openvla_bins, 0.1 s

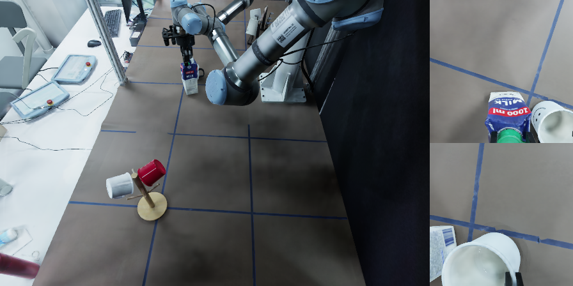R -149 -501 1469, 5 73 68, -10 -68 73, 8. L -159 -441 1274, -1 57 82, -27 -79 55, 34. Camera 991, 0 -58 -81

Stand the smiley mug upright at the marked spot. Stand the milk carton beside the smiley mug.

128 128 128 128 128 129 87 128 128 128 128 128 128 144
